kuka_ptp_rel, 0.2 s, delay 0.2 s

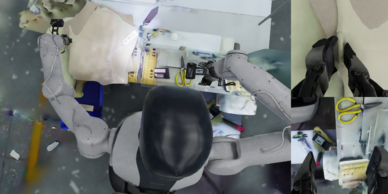R joints -110 50 117 -119 10 -38 40, 334 -176 555, -1 26 -97, 100 0 -1, 84. L joints 32 -42 -30 -27 16 -19 -41, 503 609 289, 41 5 -91, 14 -99 1, 9. Camera 121 60 1516, 7 2 -100, 14 -99 -1

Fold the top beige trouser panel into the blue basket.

R: GRIP(84.7)
L: PTP_REL {A1 0.29, A2 1.01, A3 -0.13, A4 -1.85, A5 -0.34, A6 0.75, A7 -0.61}
L: GRIP(24.1)
